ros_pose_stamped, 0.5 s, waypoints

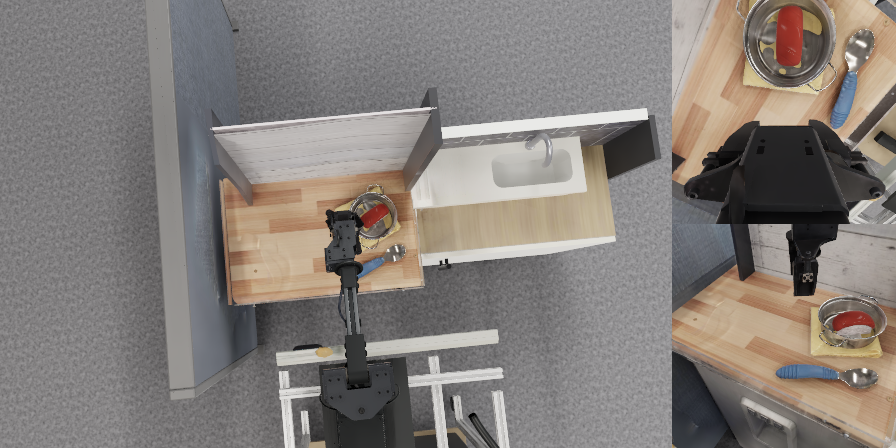R 298 3 109, 3 1 -100, -84 -54 -3, 41. Camera 184 21 1293, 11 -1 -99, -9 -100 0
pose: {position: {x: 0.2982, y: 0.0033, z: 0.1089}, orientation: {x: -0.877, y: 0.480, z: -0.013, w: 0.011}}
gripper: {position: 0.0407}

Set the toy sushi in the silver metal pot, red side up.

pose: {position: {x: 0.2968, y: 0.0041, z: 0.1096}, orientation: {x: -0.877, y: 0.481, z: -0.011, w: 0.010}}
gripper: {position: 0.0421}
